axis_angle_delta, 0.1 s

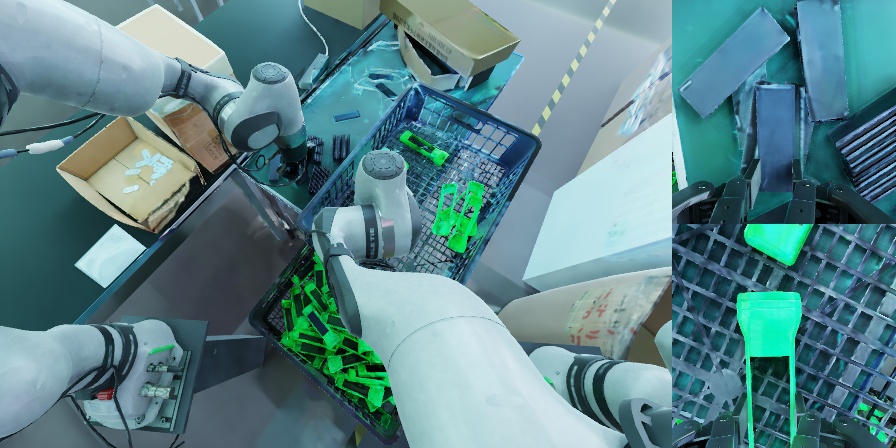R 327 -55 17, 0 0 -100, -11 -99 0, 40. L 519 155 24, 0 0 -100, 78 -62 0, 30. Camera 74 -10 731, 37 6 -93, 6 -100 -4

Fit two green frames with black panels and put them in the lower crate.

right position: 0.0 0.0 0.0; gripper: 0.0
left position: -0.1 -0.1 -0.1; gripper: 0.0
